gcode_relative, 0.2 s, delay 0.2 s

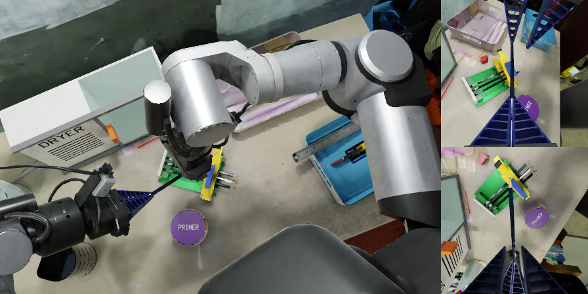R 334 -19 252, -3 15 -99, -100 -5 3, 25. L 329 68 213, -8 -83 -55, -95 -11 30, 4. Camera 172 -11 982, 21 -13 -97, -53 -85 0

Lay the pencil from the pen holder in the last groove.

T1 G91 G1 X0.3 Y-0.4 Z0.0 A0.0 B0.0 C0.0 S25.8
T2 G91 G1 X-0.2 Y-5.4 Z-1.8 A-0.4 B0.1 C-0.4 S0.0
